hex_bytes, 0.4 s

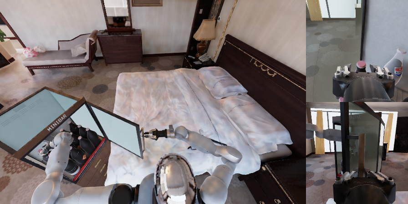R -71 841 458, -99 14 0, 0 0 100, 17. L -865 936 373, -84 54 -5, -6 0 100, 56. Camera 1261, 1 72 70, 100 -1 0

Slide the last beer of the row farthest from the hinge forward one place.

800800800800800800FFF72F7495217028138A7728
